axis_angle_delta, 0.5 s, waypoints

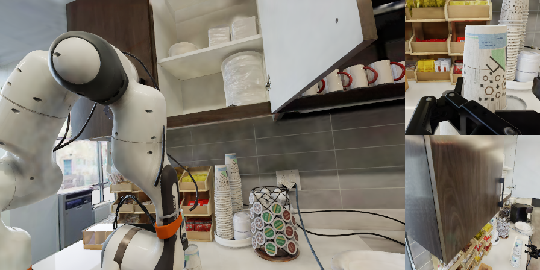R 438 10 182, 88 48 1, 48 -88 -1, 87. Camera 7 -603 471, 71 69 8, 70 -71 -9

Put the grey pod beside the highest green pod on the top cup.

position: 6.9 -8.8 2.8; rotation: -0.21 0.08 -0.97 12.2; gripper: 8.7
